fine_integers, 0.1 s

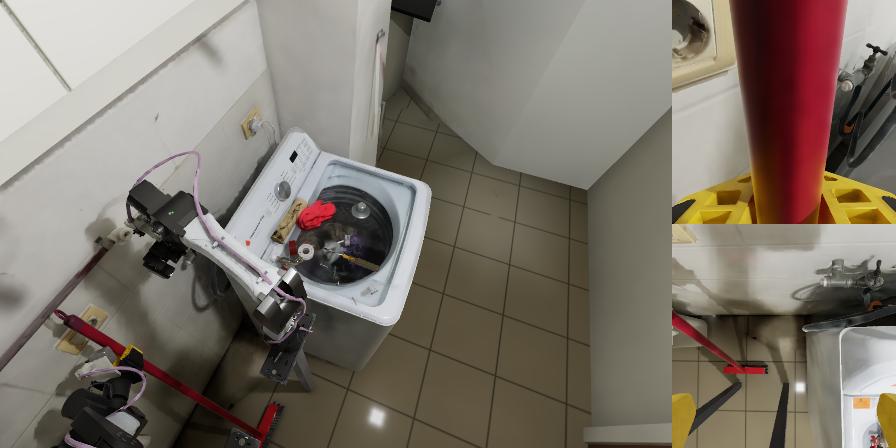R 280 -215 311, 46 2 -89, 1 -100 -2, 94. L 384 19 77, 59 -75 -29, -74 -65 17, 24. Camera -216 -4 1006, 20 -51 -84, -93 -37 0
27957,-21495,31095,-30328,-104,-7456,9440,38388,1946,7663,19818,-7497,13511,2391

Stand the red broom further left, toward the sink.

27934,-21468,31082,-30326,-105,-7438,9440,38357,1481,12100,18759,-8938,15276,0
